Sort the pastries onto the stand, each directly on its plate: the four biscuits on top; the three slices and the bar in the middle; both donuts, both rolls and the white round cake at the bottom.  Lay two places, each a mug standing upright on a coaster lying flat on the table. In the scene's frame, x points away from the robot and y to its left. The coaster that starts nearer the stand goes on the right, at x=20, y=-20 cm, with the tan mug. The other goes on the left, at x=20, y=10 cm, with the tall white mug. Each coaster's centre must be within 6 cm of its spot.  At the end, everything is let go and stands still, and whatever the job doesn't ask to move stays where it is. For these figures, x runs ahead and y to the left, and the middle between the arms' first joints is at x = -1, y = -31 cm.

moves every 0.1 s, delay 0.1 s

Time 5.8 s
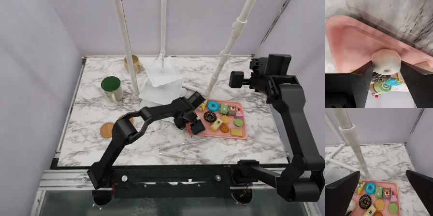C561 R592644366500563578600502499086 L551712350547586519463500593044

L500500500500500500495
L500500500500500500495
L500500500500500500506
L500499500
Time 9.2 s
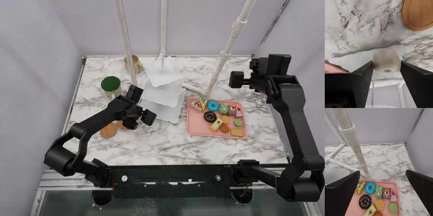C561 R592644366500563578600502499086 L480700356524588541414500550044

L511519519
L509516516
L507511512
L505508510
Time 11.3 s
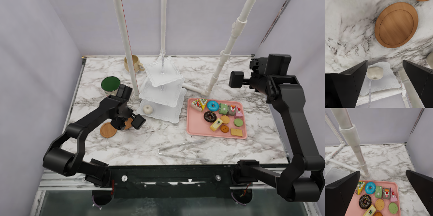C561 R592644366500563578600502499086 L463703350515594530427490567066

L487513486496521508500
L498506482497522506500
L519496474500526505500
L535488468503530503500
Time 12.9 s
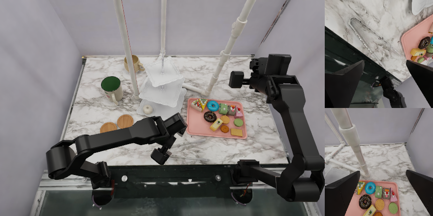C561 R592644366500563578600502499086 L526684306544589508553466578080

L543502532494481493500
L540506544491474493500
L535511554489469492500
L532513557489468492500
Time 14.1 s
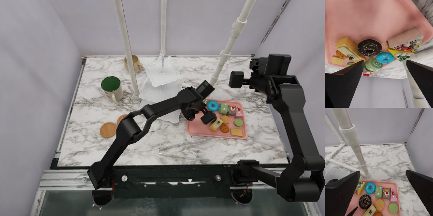C561 R592644366500563578600502499086 L561698361549582529450499587080

L504502508499497499500
L502500502
hold
hold
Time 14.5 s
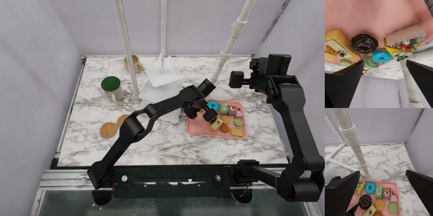C561 R592644366500563578600502499086 L562699363549582530448500585080

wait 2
L495504506
L490509512
L484515517
L482519519
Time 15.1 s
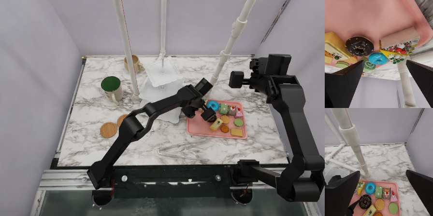C561 R592644366500563578600502499086 L558702367549582530448500585080

L490522513
L496524506
L500519500
L501513500
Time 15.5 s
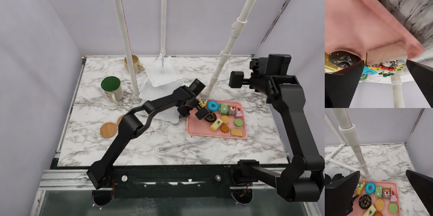C561 R592644366500563578600502499086 L555710370549582530448500585080

L500506501499500500495
L500502500499500500495
L500500500500499500495
L500500500500500500492
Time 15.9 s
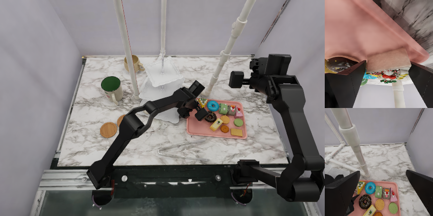C561 R592644366500563578600502499086 L555712370549582530448501585073

L501500500500500500492
L500500500500500500492
L500500501500500500492
L499500500500500500492
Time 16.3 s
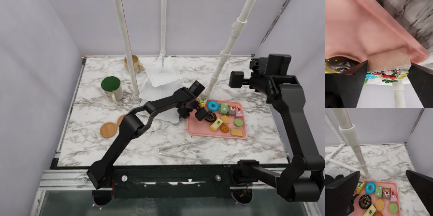C561 R592644366500563578600502499086 L555711370549582530448500585058

L500499500500500500492
L500501500500500500495
L501500500500500499492
L500500500500500500495
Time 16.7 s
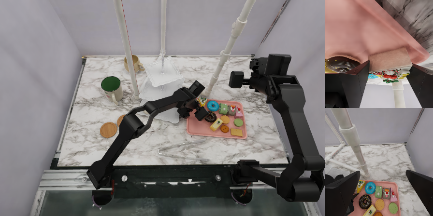C561 R592644366500563578600502499086 L555711370550582530448500585056

L499500500500500500495
L500499500500500500506
hold
hold
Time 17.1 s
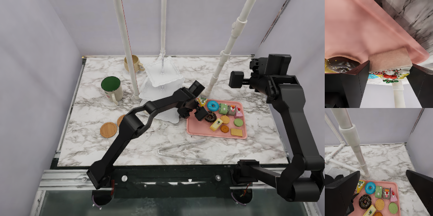C561 R592644366500563578600502499086 L555711370549582530448501585055

hold
L501490499
L500480499
L505474493
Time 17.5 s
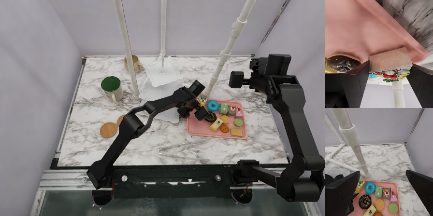C561 R592644366500563578600502499086 L555708370549582529448501585055

L510473487
L513478475500501499500
L513484468
L502489457502504498500
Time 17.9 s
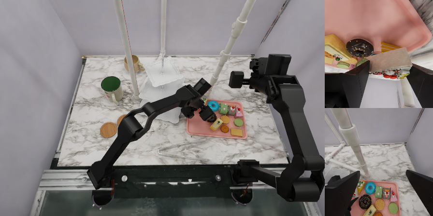C561 R592644366500563578600502499086 L560699361550581529449501586055

L492494449503506497500
L486494442503508496500
L485493436503509496500
L480492437502509496500
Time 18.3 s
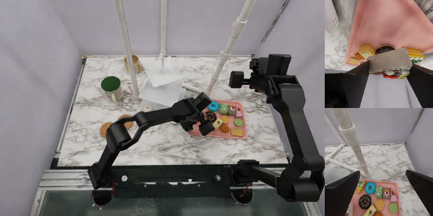C561 R592644366500563578600502499086 L556696338557578527458499591055

L476490441502509496500
L470487456502506497500
L466485470502503498500
L457483490501497500500
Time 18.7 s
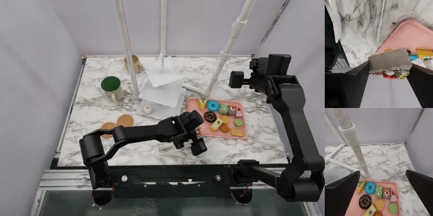C561 R592644366500563578600502499086 L543689319563574524466498594055

L452479504500494500500
L447478521499489501500
L446479532498486502500
L445479536498484502500
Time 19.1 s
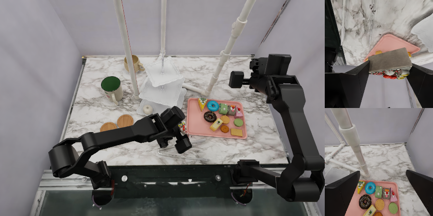C561 R592644366500563578600502499086 L522680328557575533451499587055

L446479537498483502500
L447478537498482502500
L447477537497481502500
L448477536497481502500
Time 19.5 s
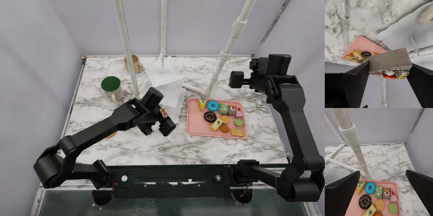C561 R592644366500563578600502499086 L503672341547578542433499575055

L449478535498481501500
L456482531498484501500
L464486526498487501500
L480496524499491500500
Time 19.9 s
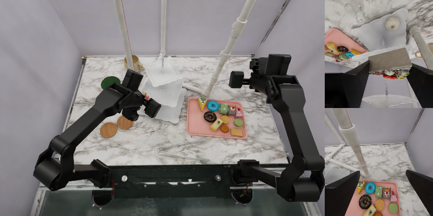C561 R592644366500563578600502499086 L485664354535580549418500558055

L491505524499494500500
L503515524
L510518523
L512517519
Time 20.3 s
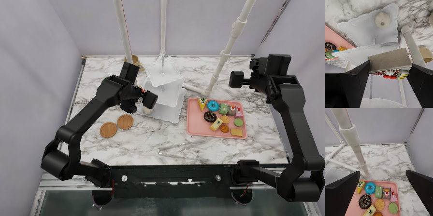C561 R592644366500563578600502499086 L485669364532580550416500554055

L509514516
L507511511
L505508509
L503505504500500499524
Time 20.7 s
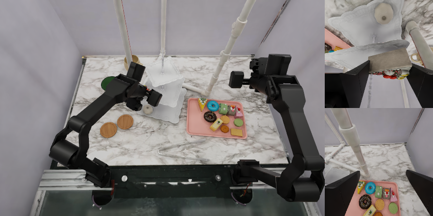C561 R592644366500563578600502499086 L488674368532580550416500554055

L501502502500500499524
L500500501500500500513
hold
hold
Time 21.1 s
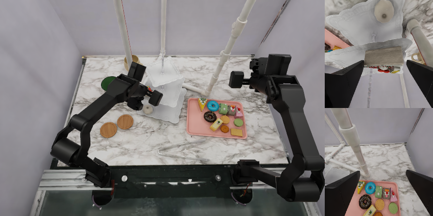C561 R592644366500563578600502499086 L489674369533580551416501554078

hold
hold
R498506499499494493500 L495495493
R496511497498488485500 L492488487
R492521494497477473500 L486480479
